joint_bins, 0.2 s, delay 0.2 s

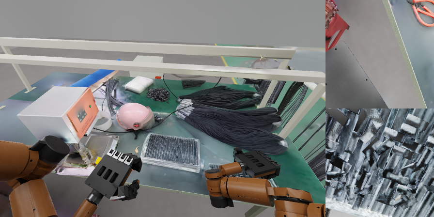R joints 126 -109 40 18 -30 -124 -57, 487 -506 20, -4 -13 -99, 36 92 -14, 41, tips -95 -77 146, -98 -117 150, -74 -135 149, -38 -91 42, -19 -109 35. L joints -123 -91 20 99 73 -111 85, 397 115 159, 17 -37 -92, 98 17 11, 41, tips -94 77 146, -98 118 149, -73 135 148, -37 90 43, -19 109 34. Torso joints 583. Base. Head 0 39. Camera 95 -1 787, 78 0 -63, 0 -100 0

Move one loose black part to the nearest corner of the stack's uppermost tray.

126 136 105 135 153 126 132 69 128 128 128 128 128 126 128 128 128 128 128 128 128 128 128 128 128 128 128 128 128 128 67 128 128 128 128 128 128 128 128 128 128 128 128 128 128 128 128 128 128 128 128 128
